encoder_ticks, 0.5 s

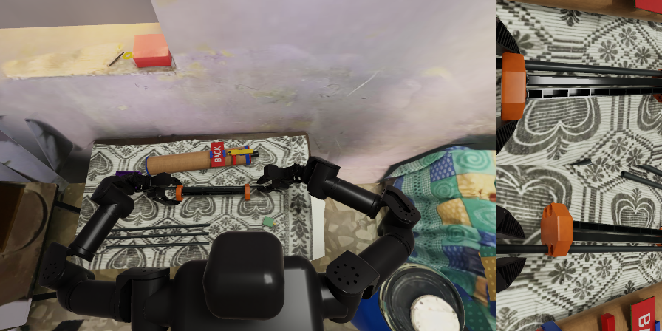R joints -59 -56 79 -113 -34 31 40, 392 -74 46, 1 64 -77, 100 -1 1, 21. L joints -16 69 -30 -104 13 12 -67, 376 277 39, -1 -55 -84, -100 3 0, 68. Camera 72 -13 1153, 35 -1 -94, -4 -100 -1
1380,1409,2950,766,1662,2406,2502,21,1870,2838,1706,861,2191,2182,1285,68

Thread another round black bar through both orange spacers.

1348,1460,2900,589,1529,2625,2374,20,1871,2838,1705,858,2188,2192,1288,52
